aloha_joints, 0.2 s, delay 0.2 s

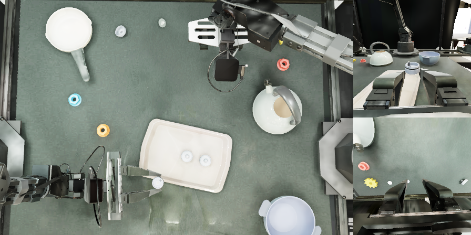R joints -36 23 -4 1 71 -127, 271 -103 84, -3 1 -100, -1 100 1, 39. L joints -16 28 57 -15 -89 2, -55 40 96, 1 -100 8, -100 -1 0, 24. Camera 7 17 856, 11 -3 -99, 0 -100 3
[-0.286, 0.490, 0.996, -0.269, -1.550, 0.035, 0.48, -0.625, 0.403, -0.073, 0.016, 1.233, -2.215, 0.77]

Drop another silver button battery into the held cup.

[-0.286, 0.490, 0.996, -0.269, -1.550, 0.035, 0.30, -0.712, 0.461, -0.079, -0.026, 1.183, -2.283, 0.77]
